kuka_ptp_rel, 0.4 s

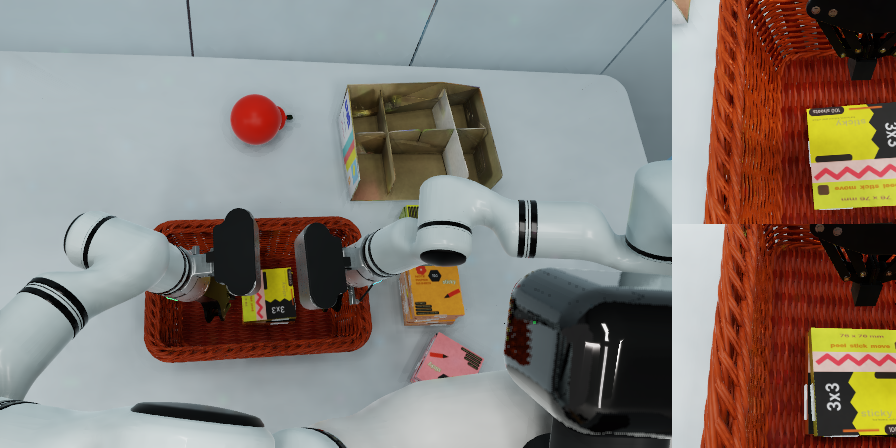R joints 65 119 -150 -64 52 50 -15, 273 85 51, 9 32 -94, 99 3 11, 0. L joints -13 -86 123 89 118 55 -115, 269 207 51, 12 -31 -94, -99 -3 -12, 0. Camera 3 205 928, 39 -17 -91, -9 -98 15

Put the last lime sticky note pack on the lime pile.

R: PTP_REL {A1 -0.43, A2 3.03, A3 0.05, A4 8.56, A5 3.08, A6 -5.45, A7 -6.93}
L: PTP_REL {A1 3.88, A2 -3.18, A3 1.78, A4 -0.69, A5 6.82, A6 -6.65, A7 0.61}
